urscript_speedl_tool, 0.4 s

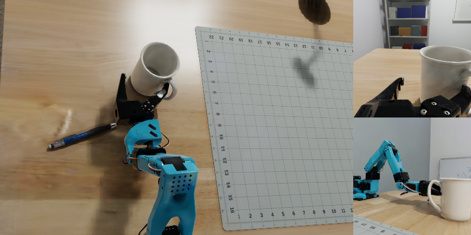R 172 727 395, -19 5 98, 98 0 19, 77. Camera 784, 31 87 39, 94 -34 0

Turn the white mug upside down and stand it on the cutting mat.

speedl(in_tool([0.002, 0.041, 0.054, -0.12, 0.13, 0.00]), a=5)
rq_move(85)
